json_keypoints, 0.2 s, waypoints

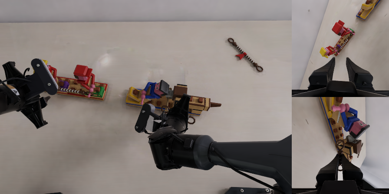R 249 -91 106, 63 -26 -73, 64 -35 68, 7. L 288 276 187, 57 -6 -82, -76 -42 -49, 33. Camera -4 8 698, 47 -1 -88, -2 -100 0
{"right": {"points": [174.1, -59.6, 193.6, 240.7, -86.4, 96.5, 258.1, -95.8, 114.8]}, "left": {"points": [220.1, 283.5, 285.1, 268.3, 264.7, 173.7, 308.5, 286.9, 199.8]}}

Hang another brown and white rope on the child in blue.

{"right": {"points": [165.7, -28.0, 192.2, 257.0, -47.6, 116.1, 266.6, -54.7, 132.1]}, "left": {"points": [220.1, 283.6, 285.0, 267.9, 264.4, 173.3, 308.9, 287.2, 199.9]}}
